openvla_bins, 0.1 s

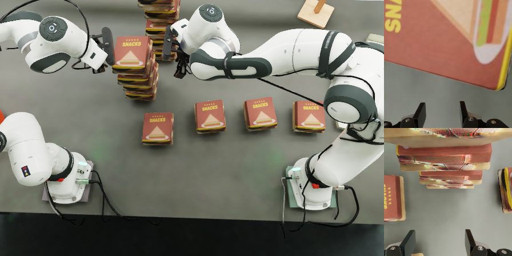R -59 -240 1111, -33 26 91, 9 -95 30, 64. L -346 -265 1079, 7 0 100, 14 99 -1, 46. Camera 1242, 0 -33 -94

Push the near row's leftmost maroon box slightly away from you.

136 136 132 125 128 125 183 128 131 126 125 125 121 152
